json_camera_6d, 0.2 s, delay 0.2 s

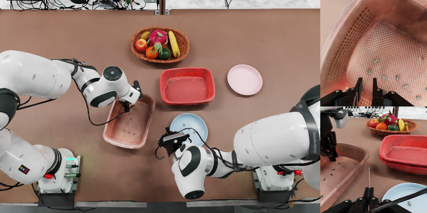R 36 114 951, -22 -54 81, 96 -26 9, 4. L -180 -4 1071, 0 35 94, 28 90 -34, 22. Camera 1049, 0 -35 -94
{"right": {"position": [0.036, 0.114, 0.951], "rotation": [-0.158, -0.801, -0.577, 0.962, -0.257, 0.094], "gripper": 0.004}, "left": {"position": [-0.180, -0.004, 1.071], "rotation": [0.960, -0.264, 0.096, 0.281, 0.899, -0.336], "gripper": 0.022}}

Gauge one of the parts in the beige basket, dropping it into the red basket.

{"right": {"position": [0.034, 0.114, 0.953], "rotation": [-0.164, -0.801, -0.575, 0.961, -0.260, 0.088], "gripper": 0.000}, "left": {"position": [-0.177, -0.003, 1.074], "rotation": [0.960, -0.264, 0.098, 0.281, 0.898, -0.337], "gripper": 0.022}}
